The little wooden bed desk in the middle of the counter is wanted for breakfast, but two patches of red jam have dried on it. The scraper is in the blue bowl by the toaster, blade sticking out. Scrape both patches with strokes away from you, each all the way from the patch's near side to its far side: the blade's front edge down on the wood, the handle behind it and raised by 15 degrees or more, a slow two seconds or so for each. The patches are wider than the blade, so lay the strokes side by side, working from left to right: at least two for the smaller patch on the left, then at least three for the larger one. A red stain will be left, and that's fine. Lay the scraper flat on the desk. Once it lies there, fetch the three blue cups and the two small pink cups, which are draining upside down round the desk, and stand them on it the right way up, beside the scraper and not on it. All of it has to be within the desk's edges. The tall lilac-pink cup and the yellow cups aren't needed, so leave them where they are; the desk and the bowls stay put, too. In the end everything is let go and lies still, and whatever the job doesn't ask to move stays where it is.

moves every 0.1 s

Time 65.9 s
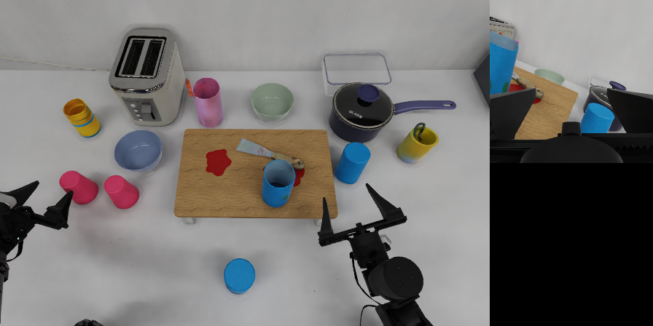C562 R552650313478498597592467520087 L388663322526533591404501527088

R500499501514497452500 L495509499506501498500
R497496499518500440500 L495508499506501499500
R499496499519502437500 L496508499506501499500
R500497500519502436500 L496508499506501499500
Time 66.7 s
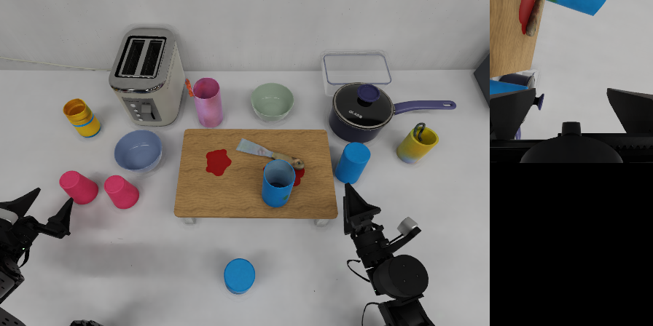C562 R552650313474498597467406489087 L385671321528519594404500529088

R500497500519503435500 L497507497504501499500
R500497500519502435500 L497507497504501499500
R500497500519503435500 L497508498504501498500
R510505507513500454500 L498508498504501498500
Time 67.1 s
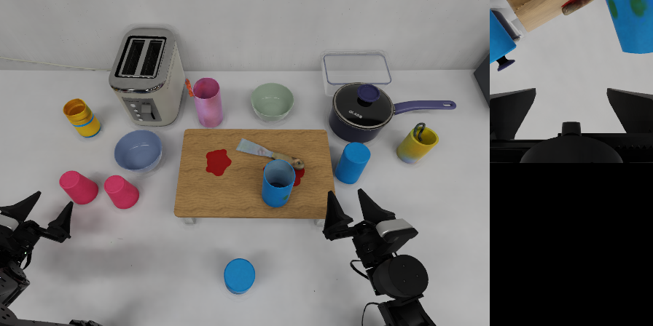C562 R553650314474498596412459475087 L383674320529514595404501530088

R520514515507498474500 L498507497504501499500
R514511511504496489500 L499504498
R513507509504494493500 L499504498502500499500
R520507511504494492500 L499506498502501499500
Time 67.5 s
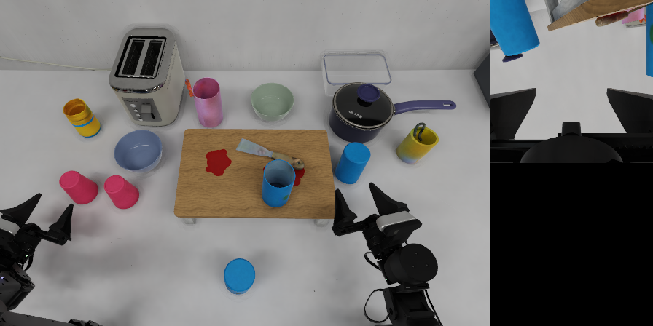C562 R559656318471500596407475472087 L383675320530511595405500530088

R516507509503495494500 L499505498
R514507508504494493500 L499505498502501499500
R520510510504493492500 L499506498
R515507507503495493500 L499505498
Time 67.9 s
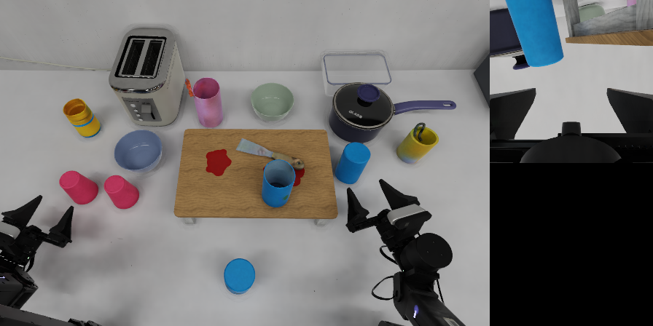C562 R569663323467504594407482468087 L382678319531509595405500531088

R512507508504494493500 L500505498502500499500
R516514512504494492500 L499507499
R514512509503496493500 L500505499
R509510509505495493500 L500504500501501499500
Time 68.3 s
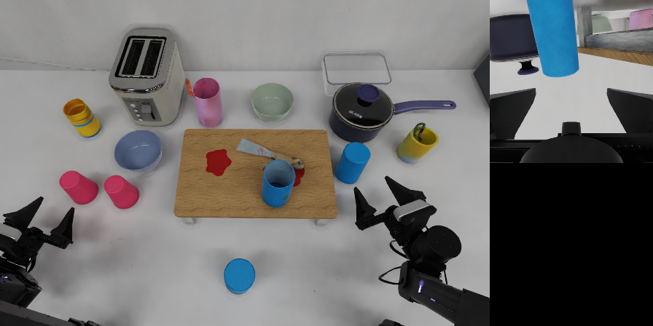C562 R574668326463506593408489463087 L381679319531507595405500531088

R509514512504495493500 L500505500
R509517512503496494500 L500505500501501499500
R505509508503497495500 L500503500
R501507507503498497500 L500503502
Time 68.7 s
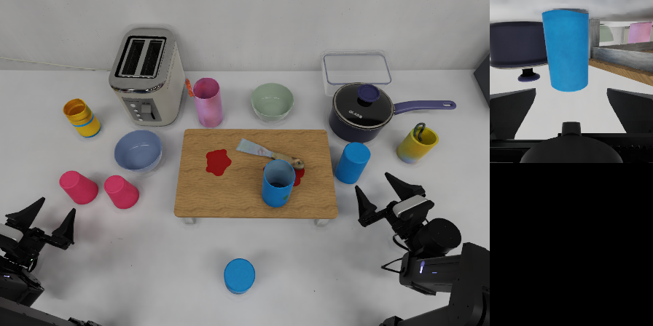C562 R577674331458506591409496458087 L381681319532505594405500532088

R499507508502498498500 L501503504
R499507508 L502504505
R498505507 L501504504
R498505505501499498500 L501504504
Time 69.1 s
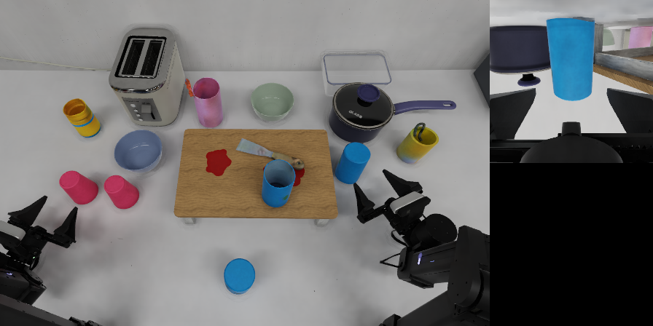C562 R578677334457506590410497457087 L382682320533505594406500533088

R498505505 L501503504
R499506505 L501503504
R499506505 L500503503
R499504504 L500503502
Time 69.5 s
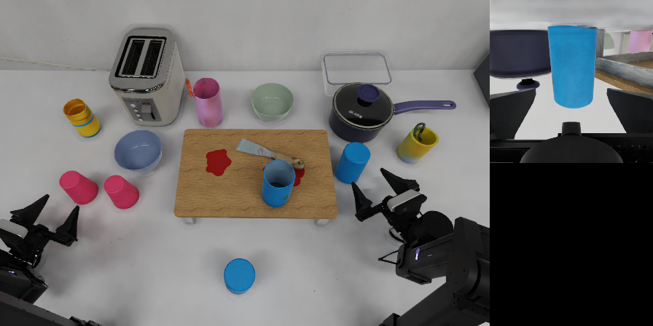C562 R577679336456506590410498456087 L383682322533505594406500534088

R499501502 L500502501
hold
hold
hold
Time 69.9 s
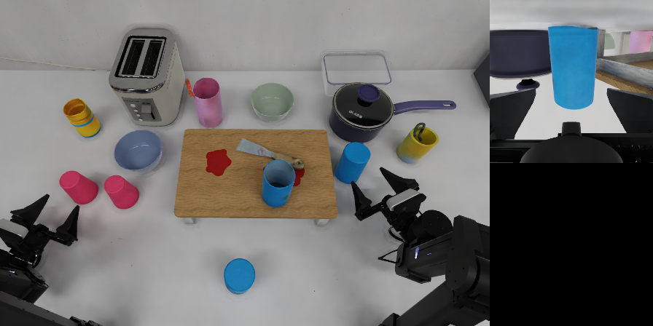C562 R577679336456506590410498456087 L383683322533505594406500533088

hold
hold
hold
R494503511 L505503512
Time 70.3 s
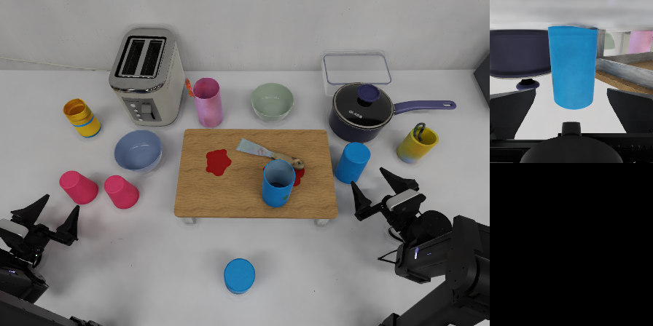C562 R577679337456505590410499456087 L383683322533505594406500533088

R488505523 L509505524
R486505527 L509504529
R489505525 L506503526
R492506519 L504503520
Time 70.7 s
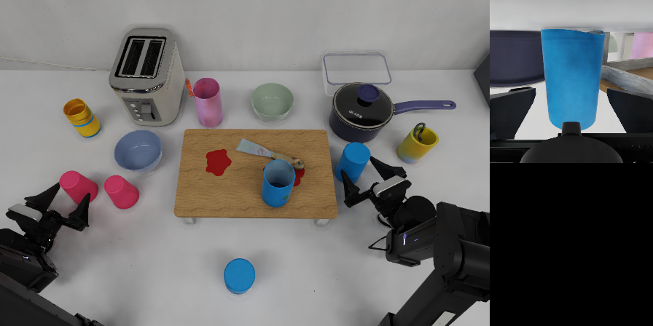C562 R572680346456505590410500456087 L386685331534506594406500534088

R494506515 L504503516
R497504508499500500465 L501501509501499500460
R499502503499500501465 L500500504501499500460
R500502501499500501477 L499499501501499500472
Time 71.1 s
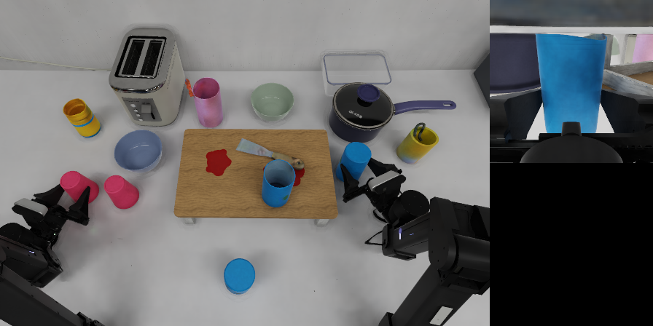C562 R571681349456505590410500456066 L387686335533505594405501533062

R500502500499500501487 L499499501500500500486
R500502500499500501487 L499499500500500500486
R500502500499500501487 L499499500500500500486
R499492500 L499494500
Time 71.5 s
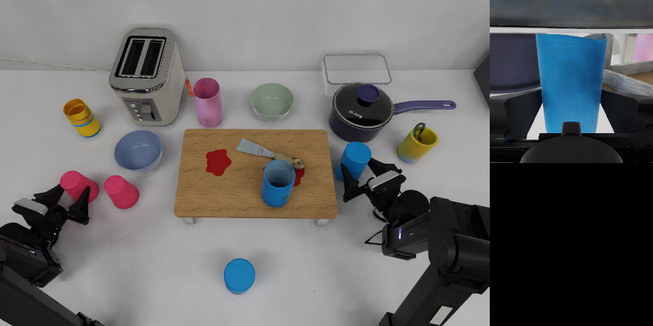C562 R571681349456505590410500456066 L387686335532505594405501532062

R499482500 L499488500
R508469495502500497490 L500482500
R518464491504500493490 L501479500
R514470482507500487490 L503475501500500497490
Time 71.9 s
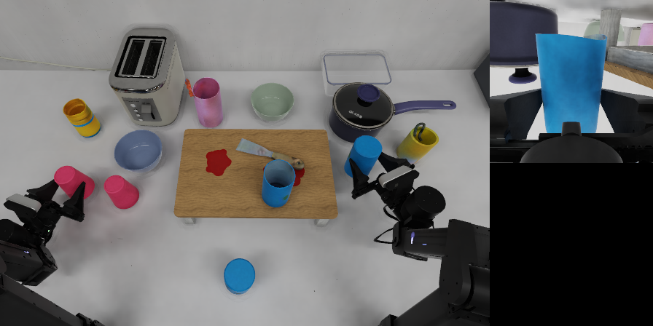C562 R574671348457505590410503457066 L387679335532504594405500532062

R502479476508499483490 L506472502499501495490
R488478472508499483490 L508470502499501494490
R483473472507500485490 L508470502499500494490
R483468474504500491490 L507473503499500494490
